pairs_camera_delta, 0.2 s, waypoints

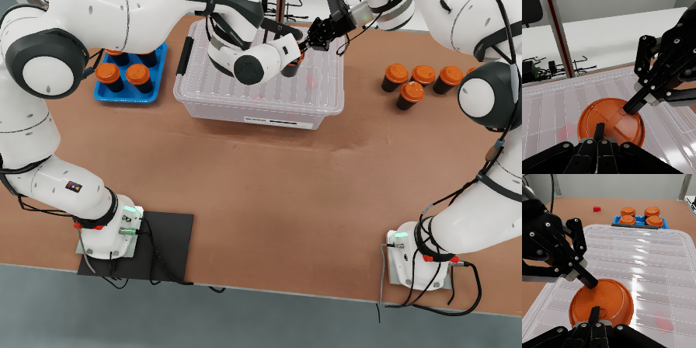R 137 -425 971, -79 30 53, -10 -92 37, 0. L 82 -407 965, 32 -48 82, 91 40 -13, 0. Camera 1038, 1 -37 -93

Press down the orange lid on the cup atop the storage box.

R: position x=-9 y=-6 z=+14 rotation rx=+0.3 ry=-2.0 rz=+0.8 | L: position x=+3 y=+4 z=+9 rotation rx=+0.0 ry=+1.2 rz=-1.0
